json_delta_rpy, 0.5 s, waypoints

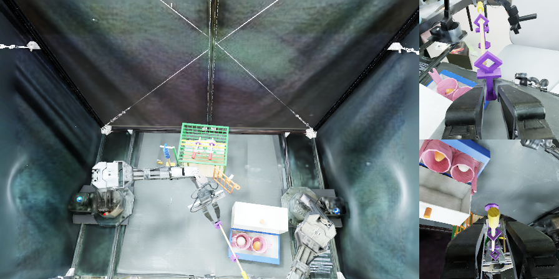R -293 -137 289, 37 19 -91, -46 89 0, 13. L -106 -37 249, -87 -43 -25, -44 90 -4, 8. Camera -216 10 1234, 44 -1 -90, 1 -100 2

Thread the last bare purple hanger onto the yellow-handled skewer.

{"right": {"position": {"x": -0.2, "y": -0.8, "z": -0.9}, "rotation": {"roll": -0.1, "pitch": 0.0, "yaw": 0.2}, "grip": 0.00}, "left": {"position": {"x": -9.7, "y": -7.7, "z": -6.4}, "rotation": {"roll": 0.8, "pitch": 0.1, "yaw": 0.1}, "grip": 0.00}}
